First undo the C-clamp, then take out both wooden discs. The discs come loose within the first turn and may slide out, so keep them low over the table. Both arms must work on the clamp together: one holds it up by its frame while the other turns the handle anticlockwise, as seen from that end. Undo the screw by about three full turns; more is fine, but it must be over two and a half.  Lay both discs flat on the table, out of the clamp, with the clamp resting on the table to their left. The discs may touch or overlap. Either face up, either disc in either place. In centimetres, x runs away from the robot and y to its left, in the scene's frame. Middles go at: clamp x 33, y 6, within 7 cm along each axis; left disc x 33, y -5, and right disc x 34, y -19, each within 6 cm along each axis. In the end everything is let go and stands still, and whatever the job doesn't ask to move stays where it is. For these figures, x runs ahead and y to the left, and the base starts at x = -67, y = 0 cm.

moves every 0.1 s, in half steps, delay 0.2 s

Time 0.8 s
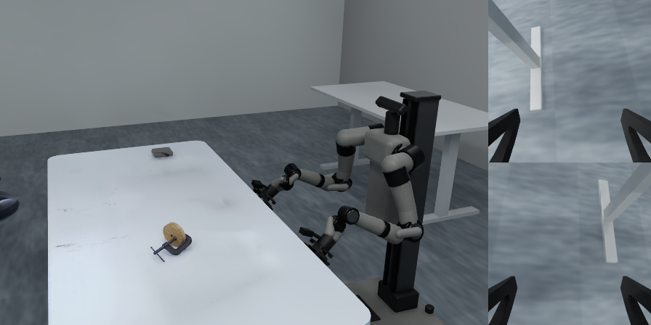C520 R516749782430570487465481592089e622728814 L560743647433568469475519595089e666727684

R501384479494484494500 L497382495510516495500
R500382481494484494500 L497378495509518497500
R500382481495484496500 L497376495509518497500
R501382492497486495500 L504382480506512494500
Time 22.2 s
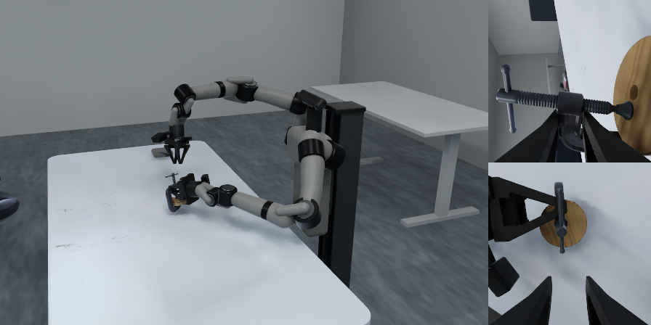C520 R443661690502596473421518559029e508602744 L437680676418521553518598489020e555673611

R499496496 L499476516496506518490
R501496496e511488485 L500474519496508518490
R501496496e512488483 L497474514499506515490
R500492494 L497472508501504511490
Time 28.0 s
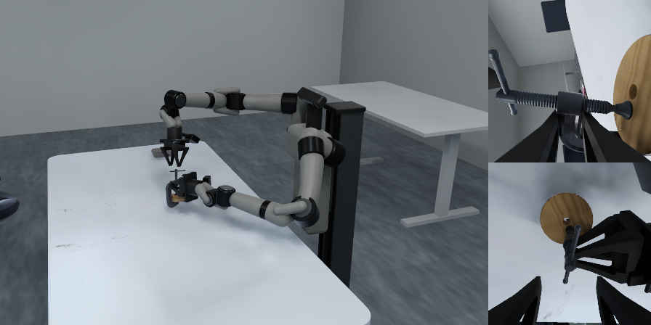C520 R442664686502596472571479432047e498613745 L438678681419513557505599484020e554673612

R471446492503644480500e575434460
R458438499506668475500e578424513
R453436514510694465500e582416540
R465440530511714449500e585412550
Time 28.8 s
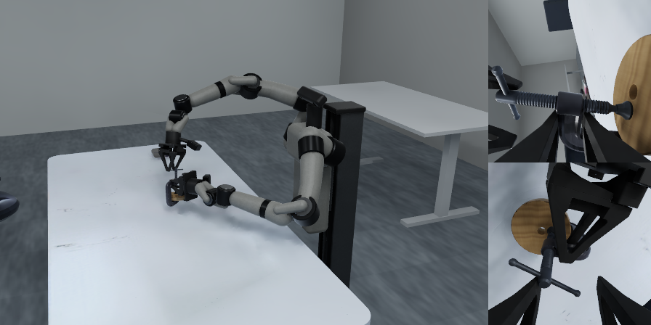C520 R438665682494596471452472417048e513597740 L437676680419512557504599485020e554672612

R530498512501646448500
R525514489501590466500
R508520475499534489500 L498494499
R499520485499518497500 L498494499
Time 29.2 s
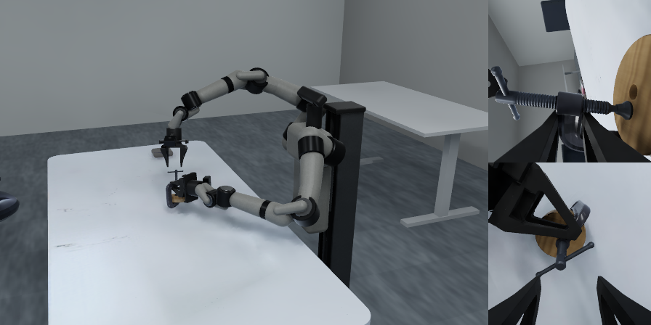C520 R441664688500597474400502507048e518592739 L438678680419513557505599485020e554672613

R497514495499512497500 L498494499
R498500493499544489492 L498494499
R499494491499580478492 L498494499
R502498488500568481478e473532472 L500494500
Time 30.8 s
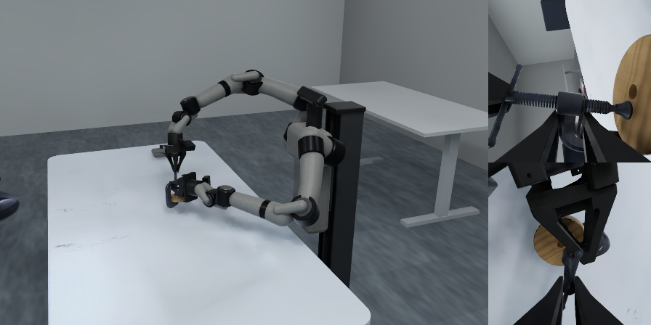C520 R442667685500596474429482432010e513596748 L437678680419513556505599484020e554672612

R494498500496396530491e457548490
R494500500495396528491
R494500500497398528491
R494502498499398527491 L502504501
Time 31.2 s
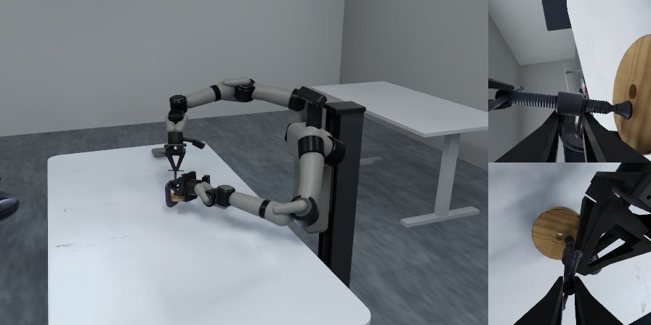C520 R442667685500596473505473404010e505604748 L437677680418512556504599484020e554672613

R496502499499392529491e447582520 L503504503
R495488509498428518539e473546516 L505506504
R494460517500454513539e493512508 L504502508
R495456515500476506531e501502504 L501496503
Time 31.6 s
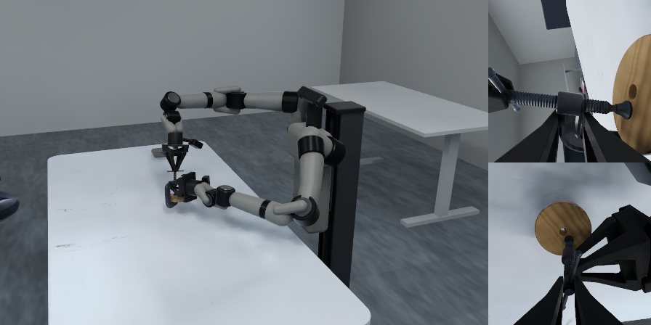C520 R441667685500596472561478424013e497613745 L437678679418513556505599484020e554672612

R497470508501492503510 L496500492
R501488503 L497500491
R501494503 L496500492
R501494503 L498500493
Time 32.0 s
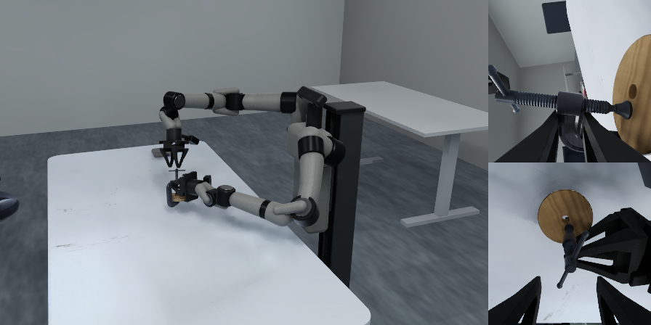C520 R440663686500596472573480434047e496614746 L438678681419513558505599485020e554672613

R501494503 L497500495
R501494503
R502494501
R500496500
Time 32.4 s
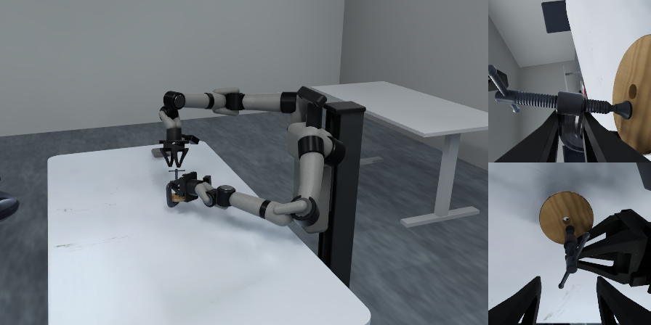C520 R440663686501596472573480434047e496614746 L438678681419513557505599484020e554672613

hold
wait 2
R500500500500544487500
R500498500500590475500
R484478499501622477500e579434398
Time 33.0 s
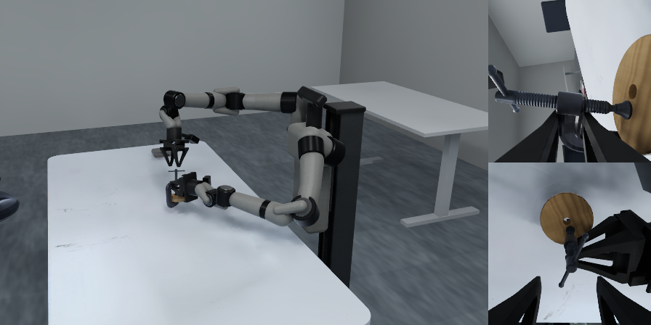C520 R442664686503596473570479432047e497613745 L437678680419513557505599484020e554672612

R468450494503644480500e575434464
R456442500506668477500e577424515
R450440517510696465500e581416542
R461446535511714449500e584414551
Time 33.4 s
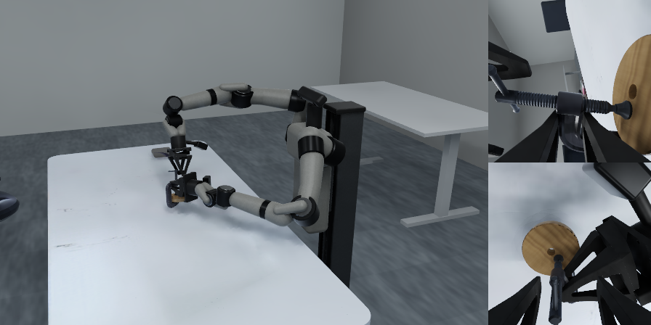C520 R447670683508595471538470412047e504605737 L437678680419513557505599484020e554672613

R482456542507722435500e582420546 L503498505
R504470546501716427500e572436530 L503504503
R520484541498692430500e552458509 L501506503
R527496528499668439500e530478487 L501504503
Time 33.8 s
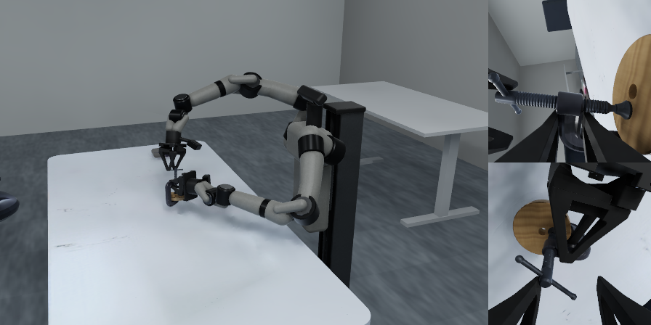C520 R438664682494596471451472417048e512596741 L437676680419513557504599484020e554671613

R528502516501646446500
R524502498500626456500 L501496498
R508496488500608468500 L501496498
R506514489498570480500 L500494500
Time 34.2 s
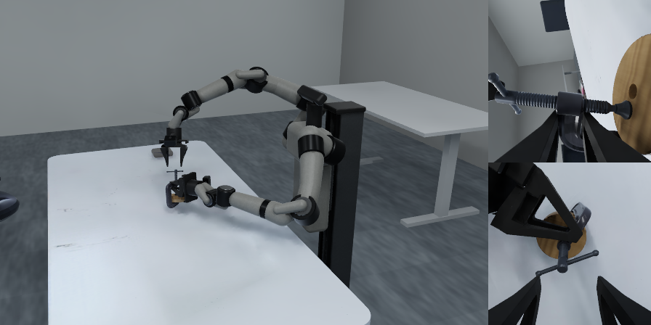C520 R441663688500597474401503511048e517591738 L437678681419513557505599484020e554672613

R511538491500534487500e476526496 L500496500
R511536493501520490500e480524502 L501496498
R507520498500512494500 L500496500
R504506501500520494492 L500496500
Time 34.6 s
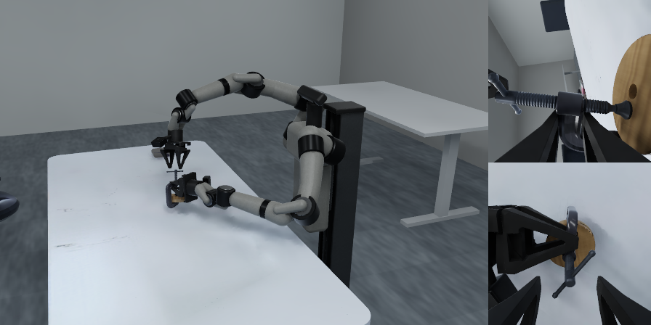C520 R442665685499596474416514553048e514595732 L437678680419513557505599484020e554672613

R502498501499530491492 L500496500
R500498500498518493478
R503504497499504496482
R505500497499500497492
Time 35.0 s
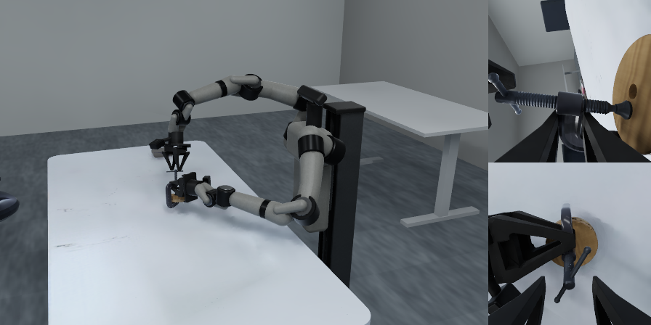C520 R442667686499596474426517565035e512597732 L437678680419513557505599484020e554671613

R505498497
R503498499
hold
R503498499500474506479
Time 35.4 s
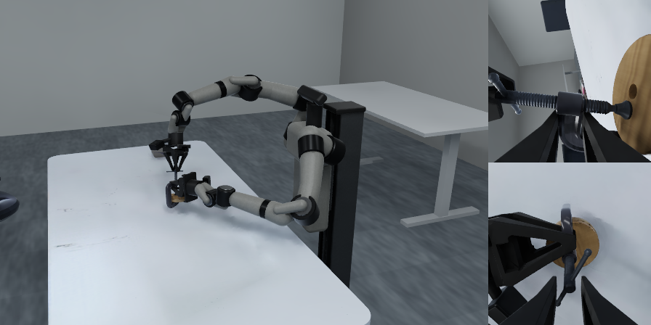C520 R442667685499596474426517565021e512597732 L437678680419513557505599484020e554672613

R503498499500448513479
R505498497499418521490 L499496502
R504494499499398527491 L499494502
R504494501499392529491e512492565 L501494504
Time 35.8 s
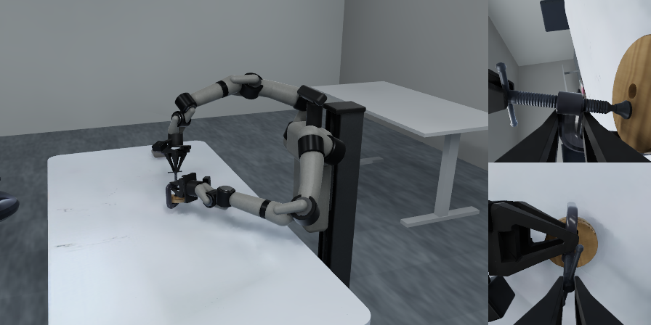C520 R442668685500596473411512544009e513596735 L437678680419513557505599484020e554672613

R504496501499394529491e502504564 L501494504
R504496501497394528491 L501498504
R503498503497396527491 L501502503
R503500503499396527491
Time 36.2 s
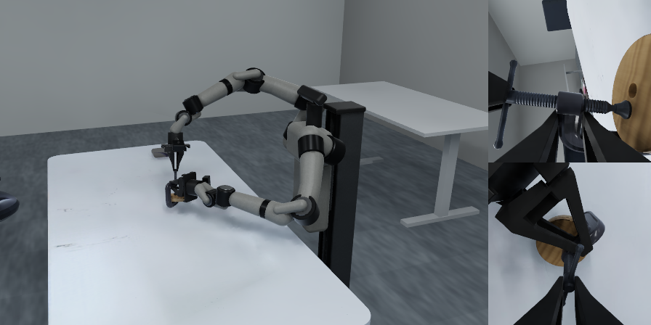C520 R442667685499596474406489466009e514593746 L437677680419512557504599484020e554671613

R504502499499394527491e470538515
R503500497499394527491e461544504
R503502499497394527491
R503506499497394527491 L501504498
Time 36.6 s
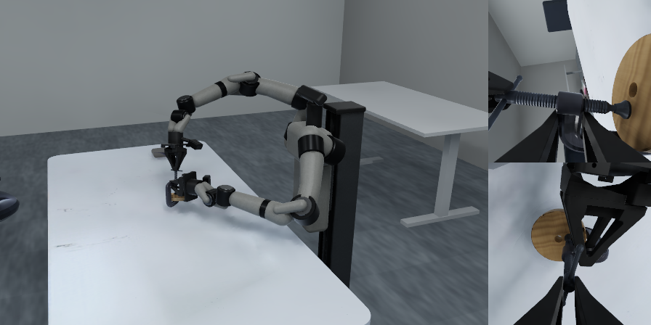C520 R442667686499596474462475411009e510598750 L437677681419512557504599484020e554671613

R501504496497394527491 L499502496
R502504494499396527491
R503506497499390527491e442594523
R502488507499428516539e470552515
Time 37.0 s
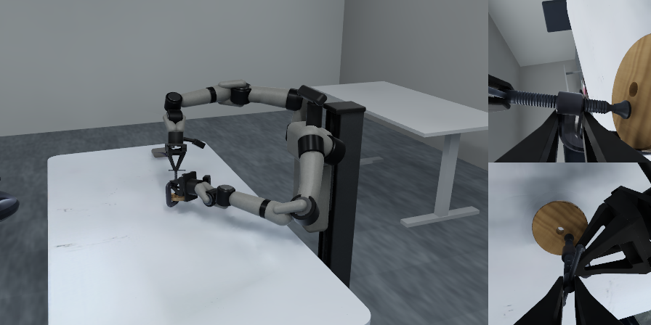C520 R442666686499596473540476412009e501607746 L437677680419512557504599484020e554671613

R501462515499456508539e492516506
R499462515501480504531 L501494503
R501480504500496500510 L498494499
R502496501 L498494499
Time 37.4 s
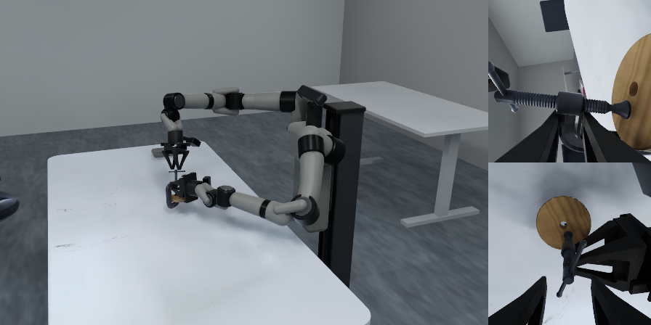C520 R442664686500596471573480434042e496614748 L437678680419514557505599484020e554671613

L500494500
R504500499 L501496498
R504500499 L500496500
hold
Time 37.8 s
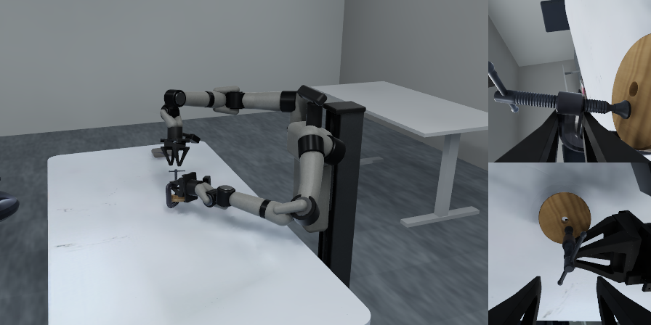C520 R441662686500596472573481435047e496613748 L437678680419513557505599484020e554671613

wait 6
R500498500502546488500
R499498502502592475500
R480474502503624478500e582418405
R465446497504644480500e578424463
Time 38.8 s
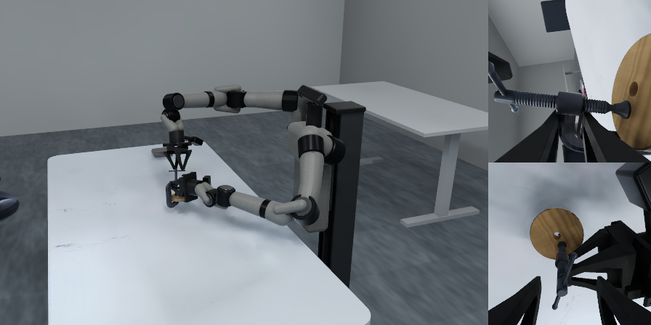C520 R446668687508596473563474427047e499610745 L437678681419513557505599484020e554671613

R454444506508668477500e579422510
R451446521511692466500e581418536
R463452534511706449500e582418546
R484460541506710437500e576426543
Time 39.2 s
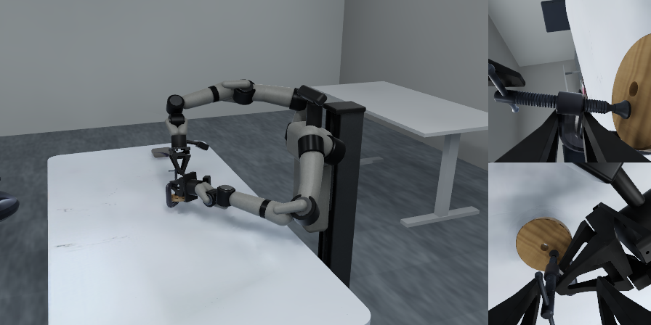C520 R445668682503595470521470407047e507602739 L437677680419513557504599484020e554671613

R505472542501698433500e563438525
R521486537501674435500e545458505
R527500528502650444500e522478484
R521500511503628454500 L499498497
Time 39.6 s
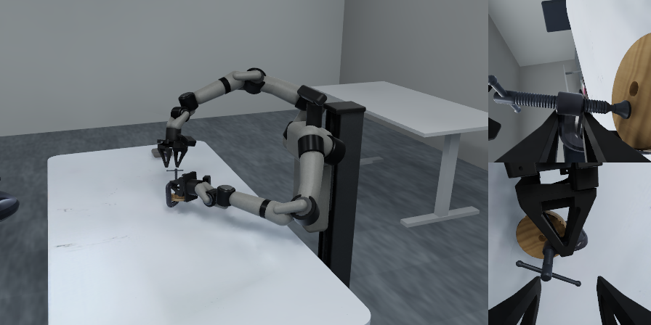C520 R439662684495595471421478442047e516593742 L437677681419513557505599484020e554671613

R515500492501608465500 L499498497
R502494488499604472500 L499498497
R503516492501572479500
R505534491500536487500 L499498497
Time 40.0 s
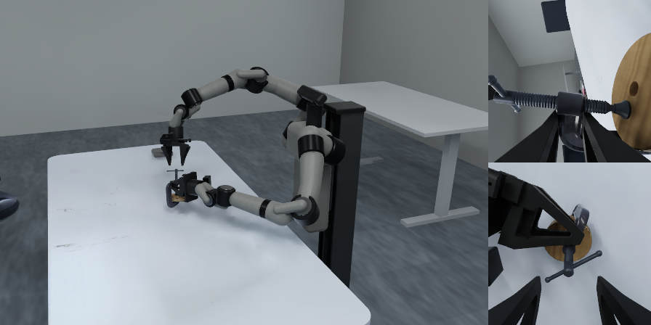C520 R442662687499596473405508531047e517591737 L438678681419513557505599484020e554672613

R506534489499520491500e475520498
R504516495500512494500e482512503
R500502500500518494493
R498496506501530492493
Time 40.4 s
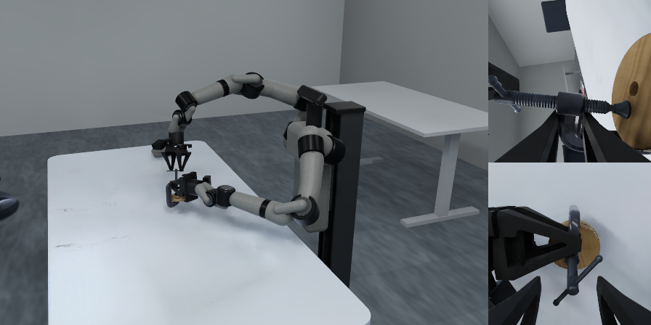C520 R443667684500596474418515555047e513595732 L438678681419513557505599484020e554671613

R501498503500520494478
R506502496499504496482
R503500497499500497492
R505498497
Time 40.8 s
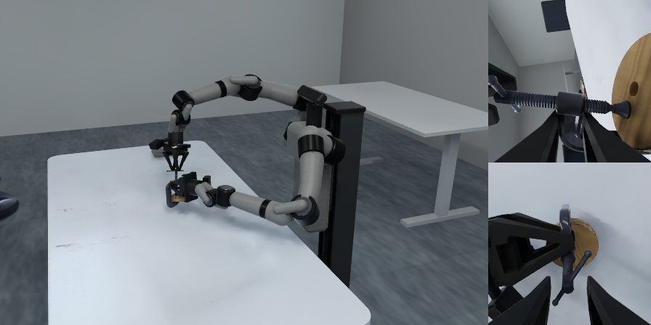C520 R442667686499597474426517565026e511597732 L437678681419513557505599484020e554671613

R503498499
R503496499
R503498499498474506479
R503498499500446513479
R504496499499418521490 L499496502
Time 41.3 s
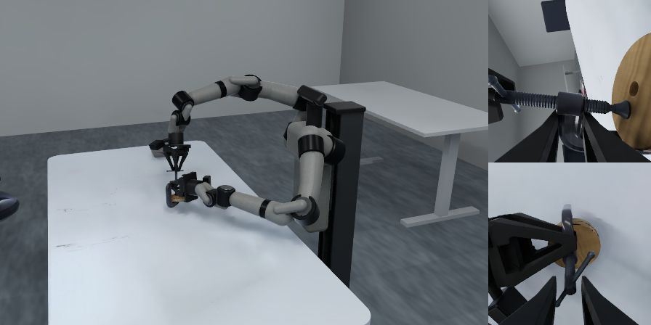C520 R442667685500596474424517563016e512597732 L437678680419513557505599484020e554671613

R504492501499400527491 L501492504
R506494500499392529491e509486566 L501492504
R505492504499394529491e501498566 L501492504
R503494503497394527491 L501494504
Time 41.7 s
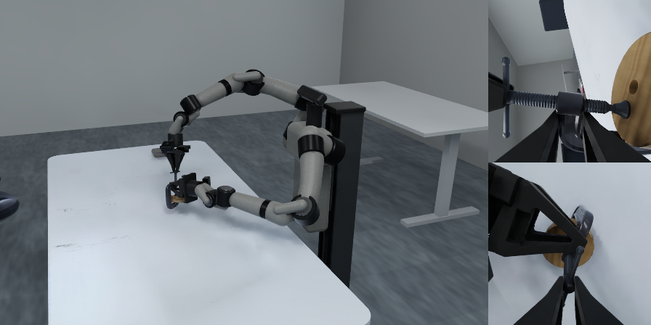C520 R442668685499597474400501506010e514594740 L437678680419514556505599484020e554671613

R503496503499394527491
R503498503499394527491
R504500499499394527491
R503500499499394527491e461538504
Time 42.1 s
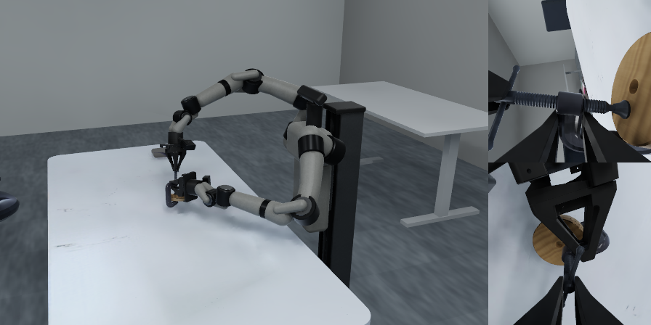C520 R442667686499596473428480433009e513595749 L437677680419513557504599484020e554671613

R503502499499394529491e454542491
R501504498496396526491 L499502497
R501504496498396525491 L501502498
R501502496497396527491
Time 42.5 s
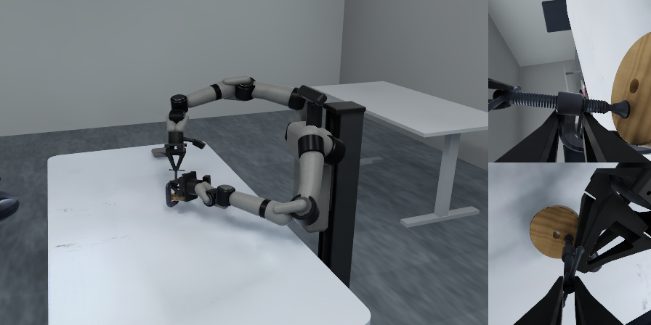C520 R442667686499596473504473404009e505603749 L437677681419513557504599484020e554671613

R503506499499392527491
R502486507499428516539e471544518
R501460515501458509539e491508508
R499460515501480504531 L499494502
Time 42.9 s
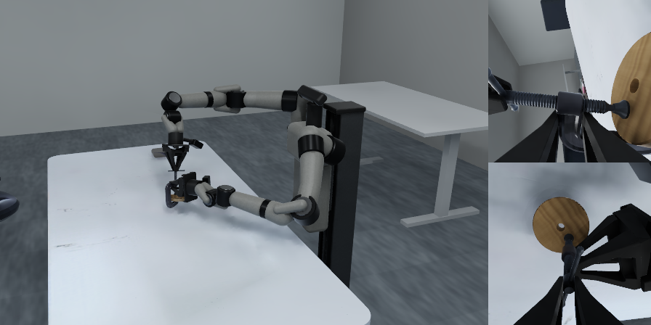C520 R442667685499596472563478425013e497612747 L437678680419513556505599484020e554671613

R501478503499496502510 L498492499
R504496501 L498492499
L499494497
L499494497
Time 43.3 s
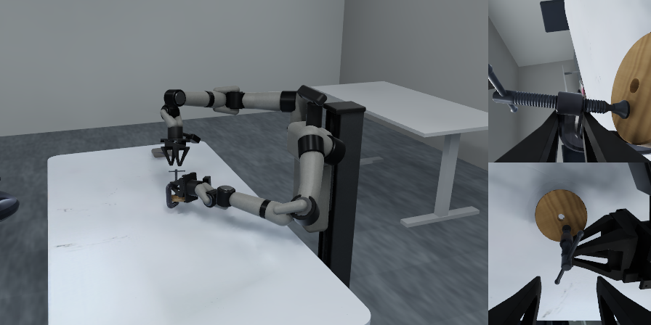C520 R442662686500596471573480435047e496613748 L437678681419514557505599484020e554672613

L498496499
L500496500
hold
hold
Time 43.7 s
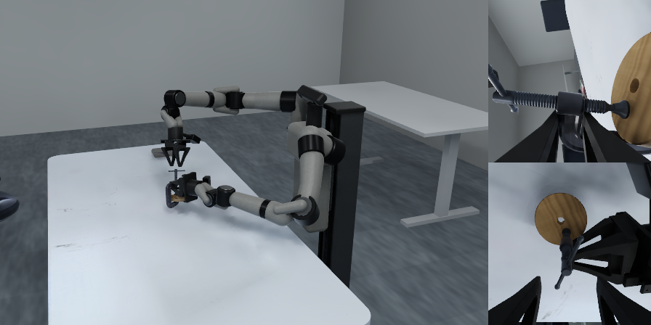C520 R442662686501596471573480435047e497613747 L437678680419513557505599484020e554672613

hold
R498498499500544487500
R498498499500590475500
R484476499502620475500e579424404
R473452493503638478500e575430460
R461448502506662475500e575426508
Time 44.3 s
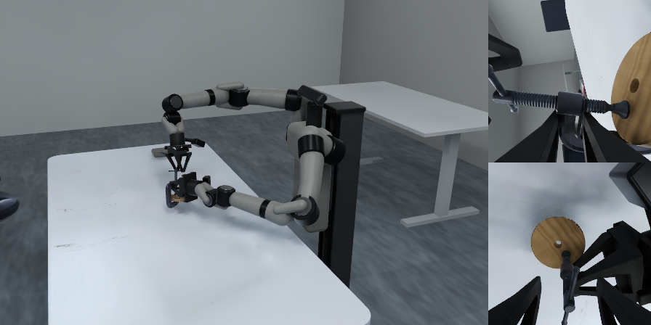C520 R446669687509596473552473419047e501607742 L437678680419513557505599484020e554672613

R459450516510684463500e579422535
R471456530510700451500e580422546
R491468539505702436500e573430541
R512480540501686435500e559444524
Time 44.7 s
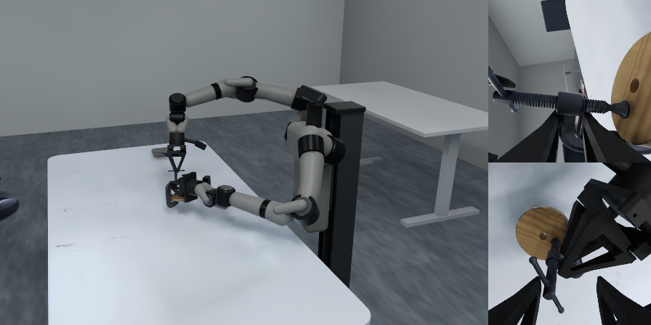C520 R442666682497595470497470405047e509599739 L437677680419513557504599484020e554671613

R523496531501662441500e539464504
R522502516499638451500
R515498499500620462500
R506494487501606471500
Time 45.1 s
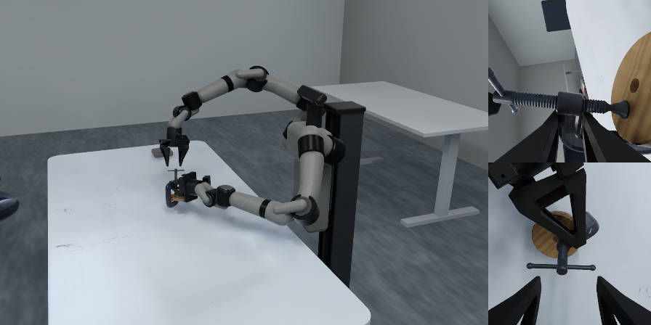C520 R441663688499596473405490469047e518591742 L437677680419513557504599484020e554671613

R500494487501602473500
R499516489500570481500e467528474
R500538487501534490500e466526493
R501538492501520492500
